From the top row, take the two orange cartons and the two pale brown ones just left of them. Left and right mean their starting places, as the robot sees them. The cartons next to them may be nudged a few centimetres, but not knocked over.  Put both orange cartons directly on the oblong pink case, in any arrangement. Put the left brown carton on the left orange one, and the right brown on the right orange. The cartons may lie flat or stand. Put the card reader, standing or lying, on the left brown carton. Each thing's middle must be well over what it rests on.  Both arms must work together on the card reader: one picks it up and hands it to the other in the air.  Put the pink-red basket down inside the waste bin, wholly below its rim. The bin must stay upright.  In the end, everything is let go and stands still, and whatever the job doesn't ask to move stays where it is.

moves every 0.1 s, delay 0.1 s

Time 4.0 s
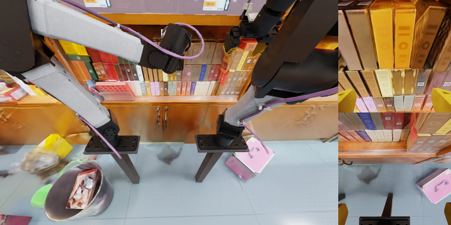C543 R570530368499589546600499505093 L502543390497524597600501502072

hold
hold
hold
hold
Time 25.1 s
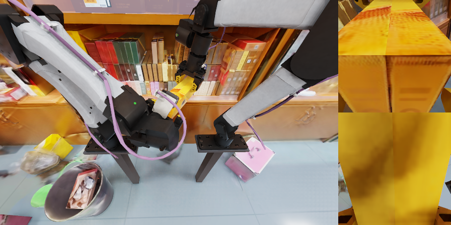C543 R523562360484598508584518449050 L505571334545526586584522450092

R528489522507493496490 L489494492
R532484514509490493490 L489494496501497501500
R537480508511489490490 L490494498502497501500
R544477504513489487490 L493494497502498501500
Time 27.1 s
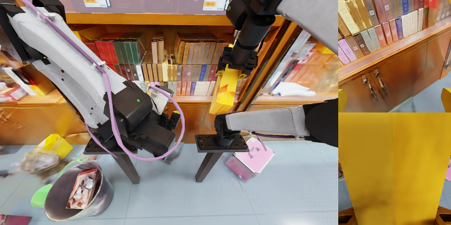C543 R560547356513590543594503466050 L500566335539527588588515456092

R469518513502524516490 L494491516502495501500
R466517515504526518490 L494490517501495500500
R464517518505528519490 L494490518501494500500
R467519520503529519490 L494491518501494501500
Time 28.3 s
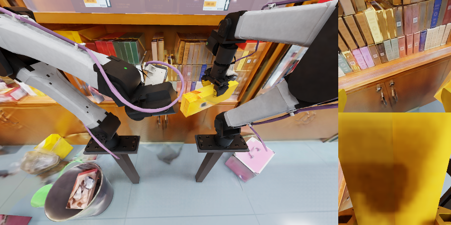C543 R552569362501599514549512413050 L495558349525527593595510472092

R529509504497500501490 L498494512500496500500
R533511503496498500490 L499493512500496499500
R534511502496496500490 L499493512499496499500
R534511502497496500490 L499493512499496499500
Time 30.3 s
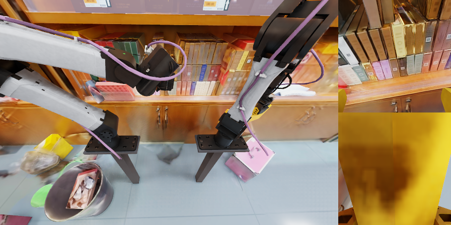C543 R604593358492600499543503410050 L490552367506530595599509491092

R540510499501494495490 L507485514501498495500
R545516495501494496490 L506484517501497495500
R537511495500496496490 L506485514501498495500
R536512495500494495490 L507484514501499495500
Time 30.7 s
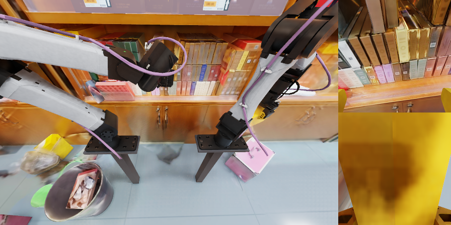C543 R614599357492600500545504411050 L490550371503529596599508495092

R537513494500494495490 L507485515501499495500
R544519491500494495490 L506484518501498495500
R536514491500496495490 L507485515501499495500
R535514492500495495490 L507485515501499495500
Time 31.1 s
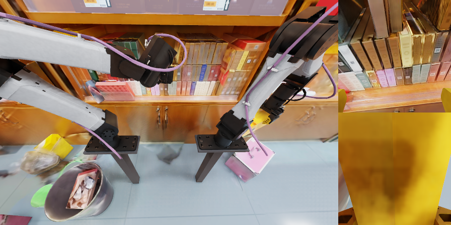C543 R623606355492600500547504412050 L489549374500530596600508497092

R537515492499494495490 L507484516502499495500
R543521490499494495490 L507483519502498494500
R535517491499496495490 L507484515502499494500
R533517490499495495490 L508484515502500494500
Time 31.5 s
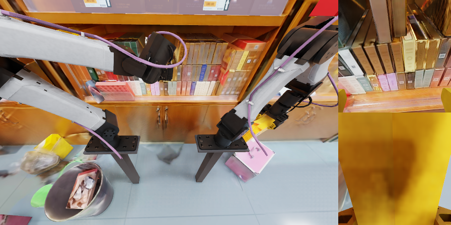C543 R632613352493600501549504413050 L488548378498530595600508499092

R534519490499495495490 L507485516502500494500
R540525488499495495490 L506484519502499495500
R533519489499496495490 L507485516502500495500
R531519489499495495490 L508484515502500494500
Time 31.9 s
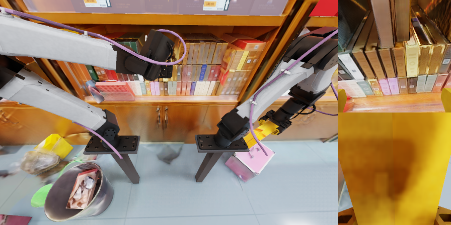C543 R638619350493600501551505414050 L487547381497530595600507501092

R532521489499495495490 L508485516503500494500
R537528487499495495490 L507485518503500494500
R530522489498496496490 L507486515503500495500
R527522488498496496490 L508485514503500495500
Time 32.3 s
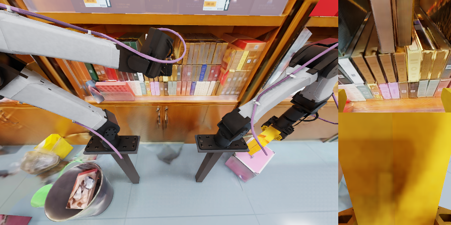C543 R646628348495600502553504415050 L487547384496530595600507502092

R528524489498496496490 L508485515503500495500
R533531488499496495490 L507485517503500494500
R527524488499497496490 L507485514503500494500
R524525488499496496490 L507485514503501494500
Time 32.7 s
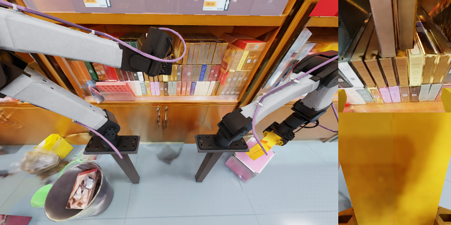C543 R653638345496600502555504416050 L487547387495529595600507503092

R524527489499496496490 L508486514503501494500
R528532489499496495490 L507486516503501494500
R523525490499497495490 L508486513503501495500
R517523491498497496490 L508486513503501495500
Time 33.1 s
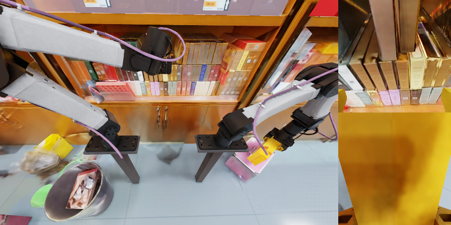C543 R657647343497600503556504417050 L487547389495530595600506503092

R514520494498497496490 L508486512503501495500
R515520495499498496490 L507486513503500494500
R513519495498498497490 L507486512503500494500
R511515494498499497490 L508485511503501494500
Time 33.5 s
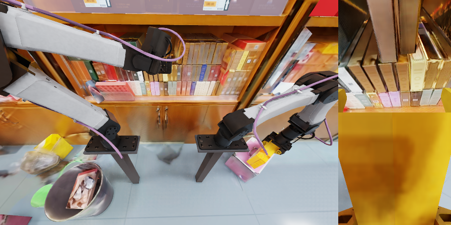C543 R659655342498600503557503418050 L487547391495530595600507503092

R511511494498499497490 L508486511503501495500
R510509494498499497490 L507486511503501495500
R510509494498499497490 L507486511503501495500
R510510495498499497490 L507486511503500494500
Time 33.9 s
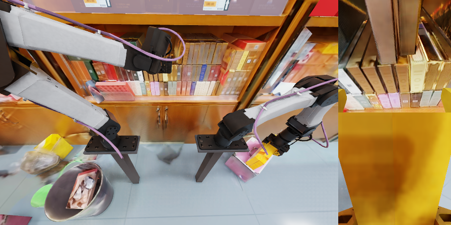C543 R660659342499600503558503418050 L487547392495530595600507503092

R509510495498499498490 L508486511504500494500
R508509494 L508486511503500495500
R508506494 L507486510503501495500
R508503494498499498490 L506486509503501495500
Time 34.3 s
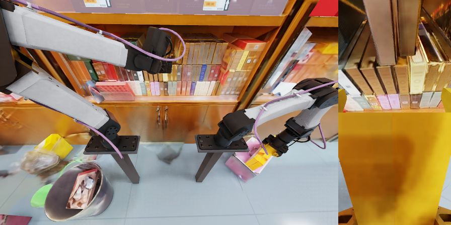C543 R660662342499600503558503418050 L487548393495530595600506503092

R508502494498499498490 L506486508503501495500
R508501494498499498490 L506486508504500495500
R507502495 L506486508504500494500
R507501495 L505488507503500495500
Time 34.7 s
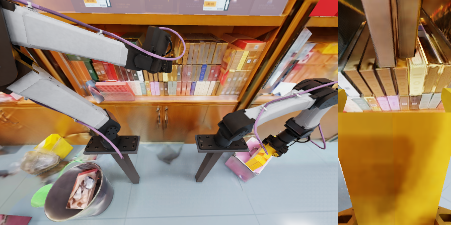C543 R660662342499600503558503419050 L487547393496529595600505503092

R506501495 L504492504502500497500
R503500495 L502496502
R501500497
hold
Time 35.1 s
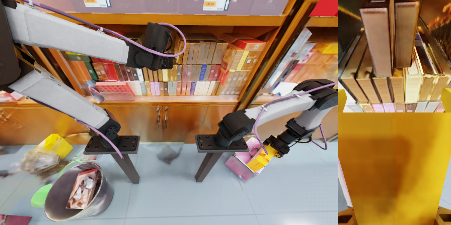C543 R662662340500600502558501419050 L488544395496527596600502503092

hold
hold
hold
R499504500 L500502510
R499507500 L500504520
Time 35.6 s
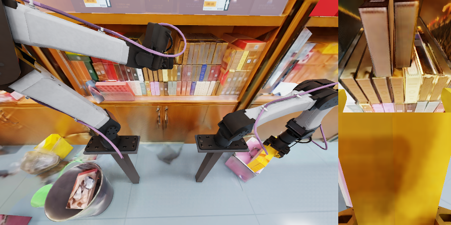C543 R662662340500600501558501419050 L488544395497527596600502503092

R499510499 L500504533
R499510499 L502502537
R501506499 L504498530501503499500
R503504499 L506495525502504498500
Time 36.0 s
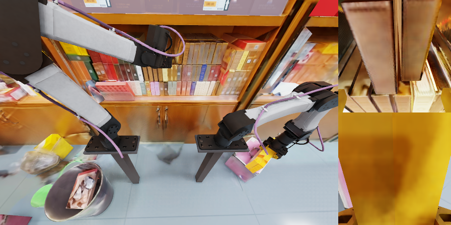C543 R661665340499600501559501419050 L487547404493529595600503506092

R504503499 L506494522502504498500
R504503499 L505495522502503499500
R502504498 L504497519
R501503498 L504498513
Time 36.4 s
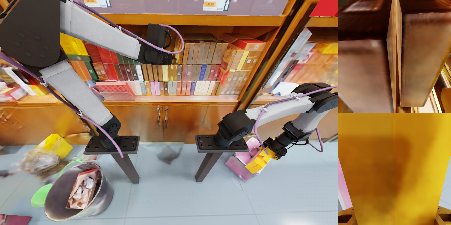C543 R661667340500600501559501419050 L487546413495529596600502505092

R501502499 L504497510
R501502499 L503497509
R500502499 L503497510
R500502499 L502498510
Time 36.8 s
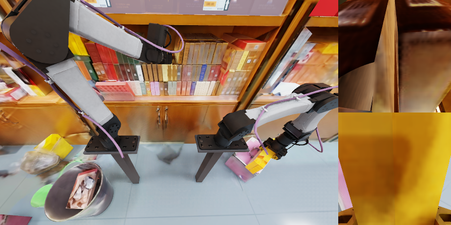C543 R661667340500600501559501419050 L487546416496528596600502504092

L502499510
L502499508
L502498505
L501500503
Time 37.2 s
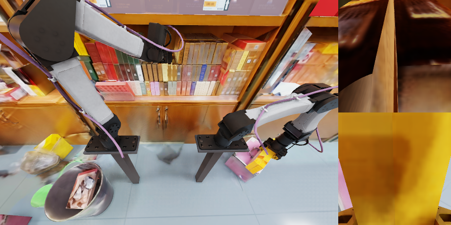C543 R662667339500600501559501419050 L487546419496528596600502504092

L501501502
L501501502
hold
hold
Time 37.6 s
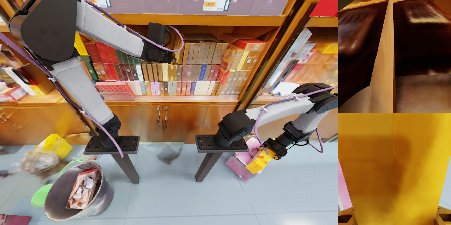C543 R662667339501600501559501419050 L487546419496527596600502503092

hold
hold
hold
R499501500500501500531 L500501500499500500460
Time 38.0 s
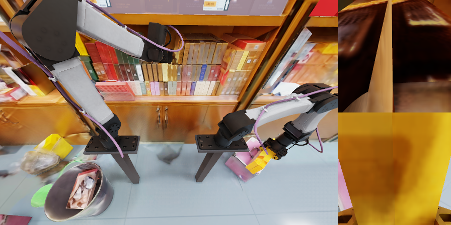C543 R662667339501600501559501419050 L488546420496527596600502503092

R499501500500501500531 L500501500499500500460
R499500500500500500526 L500501499499500500460
R498500501 L499502499499500500460
R497500501 L499502499499499500460
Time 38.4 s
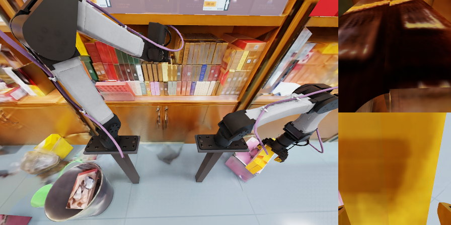C543 R662667339501600501559500419079 L488545420497527596600501503050

R497500501 L499502499499499500460
R497500501 L499502499499500500460
R497500501 L500502487
R497500501 L500501476
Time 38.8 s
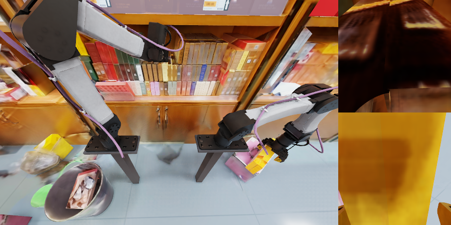C543 R662667339501600501559500419079 L488545420497527596600501503050

R497500501 L500501462
R497500501 L498501449
R497500500 L498500451
R497493500 L496499452
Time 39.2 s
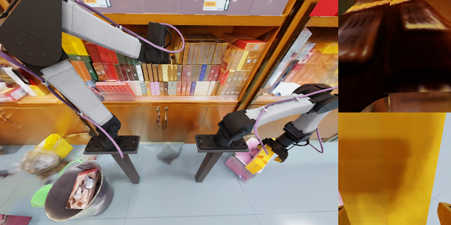C543 R662667339501600501559500419079 L488545413498528596600502502049

R497485500 L494499453501497500490
R498478500 L493498449501496500490
R503477500 L492497463502496499490
R507462502 L487490465503495499490
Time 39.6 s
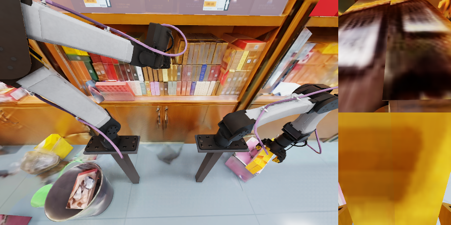C543 R659668338499600501559502419079 L491545397501530596600503498049

R509451503 L483483465504494498490
R506445503 L482477459504495498490
R502442505 L479474461505495496490
R493443508500500500500 L476470467505493495490
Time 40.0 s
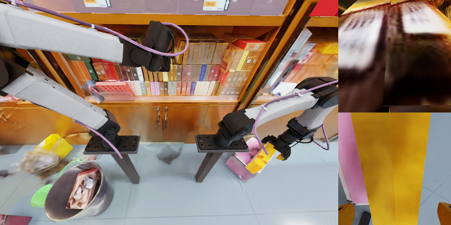C543 R661658339501600501559501419079 L491544386503532595600506495049

R485445511 L475467471506492494490
R482446514500499503500 L475464474506492493490
R480446514500499503500 L476462476506492492490
R478447513500499503500 L475461478507492491490
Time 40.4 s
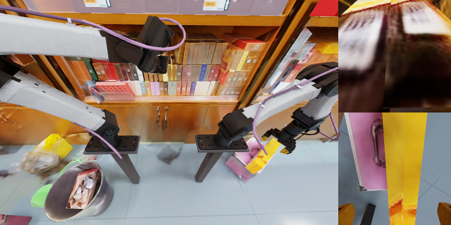C543 R657645342500600501559501419079 L488542377504536593599508493049

R475448513500499503500 L474461480507492490490
R473449514500499503500 L473462481507491490490
R471451515500499503500 L472462482508491490490
R469452515500500503500 L473463484508492491490
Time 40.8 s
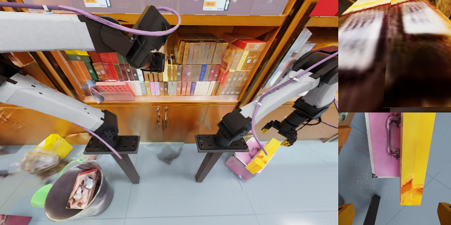C543 R651632345499600501561501421079 L486539369506540592599506491049

R467453514500500503500 L472465484508492491490
R466454514500500503500 L472465485508492492490
R465455513500500503500 L474466485508494492490
R464456513500500503500 L475468486509495493490
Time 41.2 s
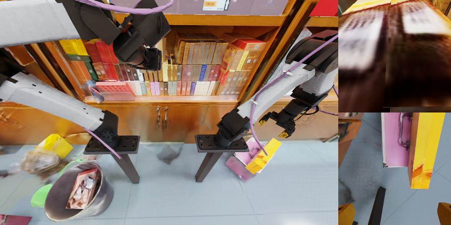C543 R643620350498600500562502422079 L484535363509544589599503489049

R462457513501500503500 L475471486509496493490
R460458512501499503500 L480474485510500493490
R459459512501499504500 L485475484511503493490
R459460511501500504500 L489477484511505493490
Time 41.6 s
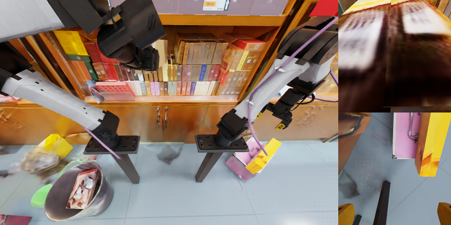C543 R636610354497600500563502423079 L483534356514548587599500483049

R458461511501500504500 L493479486512507493490
R455462510502500504500 L497482487512508493490
R454463510502500504500 L501484489513509493490
R453464509503500505500 L505491490514508494490
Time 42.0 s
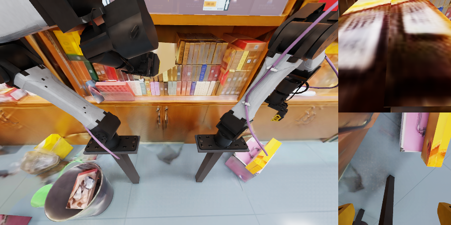C543 R625599359498600500566502424079 L486534346530549582594498467049

R452465508503500505500 L509498491515507495490
R452466507503500505500 L512504491517508496490
R450467506503500505500 L515509495518505496490
R450467506503500505500 L519511497519503494490
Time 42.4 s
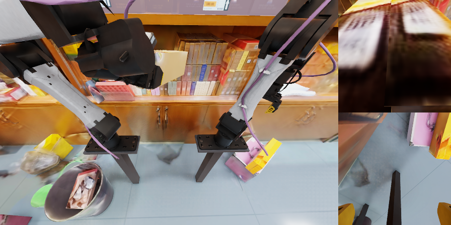C543 R614589362497600502567503426079 L490541339540550577589500454049

R450468504503500505500 L522513499520502494490
R450469503503500505500 L522512501521501494490
R449470502503500506500 L522512502521501494490
R449470501504500506500 L521510504521500493490
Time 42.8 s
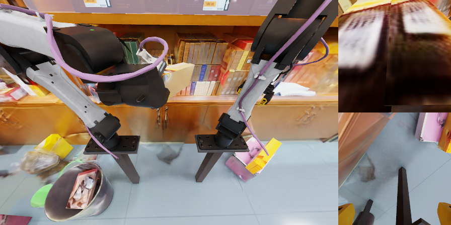C543 R603581365497600504569505428079 L495552336542549577586506449049

R450471500504500506500 L518508505521500492490
R451470500505500505500 L516506506521499492490
R451469500505500505500 L515505507521499492490
R451469500505500505500 L513502508520498492490
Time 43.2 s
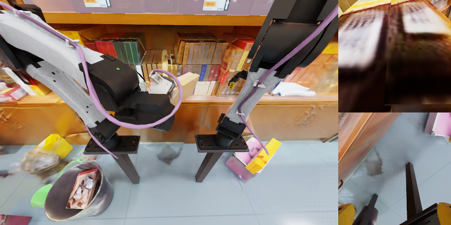C543 R590574367495600507572509431079 L500564335542546578583514447050

R452468499506500505500 L510499509519497492490
R454466500507500505500 L509496509519497491490
R454466499507500505500 L505492510518496491490
R454466498507500505500 L502490511518496491490
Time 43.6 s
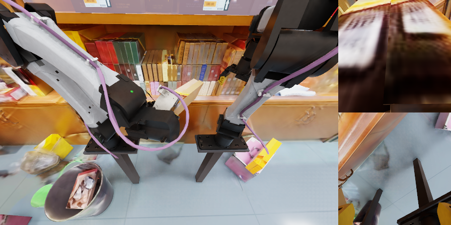C543 R574567368492599511575513435079 L505574333544543579580521444050

R454468497507500505500 L501487512517495491490
R454469496507500506500 L499483513517495490490
R454470495507500506500 L497480513516495490490
R455471495507500507500 L496477513516494490490
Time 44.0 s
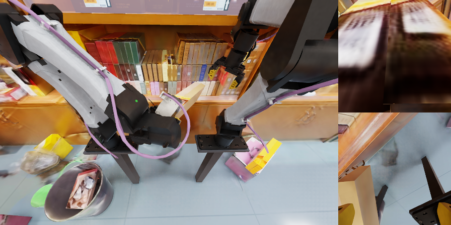C543 R562561368490598514578517439079 L506577333545542579580522444050

R455474494506500507500 L495476513515494491490
R456475493505500506500 L494476513515494491490
R459478492504500506500 L494476513515494491490
R461479490503500505500 L494477512514494492490
